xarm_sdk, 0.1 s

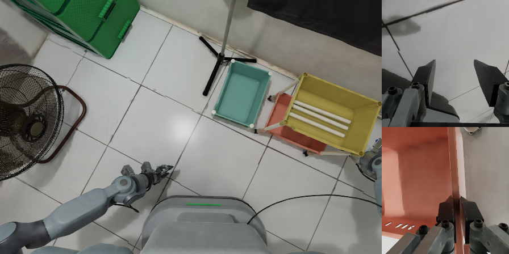R 351 -611 147, 42 25 -87, -38 -82 -42, 8. L 190 169 186, 16 -46 -88, 74 -53 41, 45. Camera 294 11 1231, 11 5 -99, 1 -100 -5
right.set_servo_cartesian([351.3, -610.9, 147.3, -154.1, -14.5, -31.9])
right.set_gripper_position(64)
left.set_servo_cartesian([190.2, 168.6, 185.7, 154.9, 14.8, 47.6])
left.set_gripper_position(375)

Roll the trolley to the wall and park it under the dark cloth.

right.set_servo_cartesian([376.0, -614.4, 148.3, -154.0, -14.5, -32.9])
right.set_gripper_position(0)
